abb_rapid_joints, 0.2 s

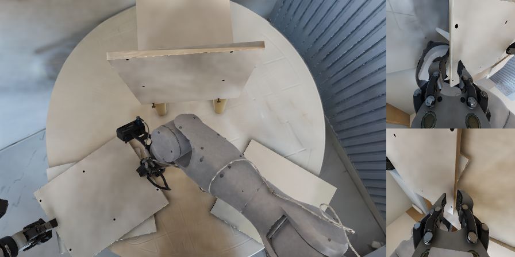R joints -45 -94 27 -51 -26 7 71, 300 132 35, -30 42 -86, 49 -70 -52, 23. L joints 124 -67 -117 -97 18 -4 -65, 151 395 32, 28 -41 -87, 50 -71 50, 23. Camera 300 -7 896, 14 1 -99, 0 -100 -1
T_ROB_R: MoveAbsJ [-44.5,-94.3,27.0,-51.1,-26.0,6.8,70.8], vmax, fine, tool0;
T_ROB_R: g_MoveTo 23.0;
T_ROB_L: MoveAbsJ [124.4,-66.5,-116.9,-96.7,18.3,-3.9,-65.0], vmax, fine, tool0;
T_ROB_L: g_MoveTo 22.6;

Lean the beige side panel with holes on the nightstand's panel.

T_ROB_R: MoveAbsJ [-43.8,-94.4,25.6,-49.3,-25.2,6.3,69.8], vmax, fine, tool0;
T_ROB_R: g_MoveTo 22.0;
T_ROB_L: MoveAbsJ [123.8,-66.7,-116.2,-95.7,18.7,-4.4,-64.4], vmax, fine, tool0;
T_ROB_L: g_MoveTo 22.1;
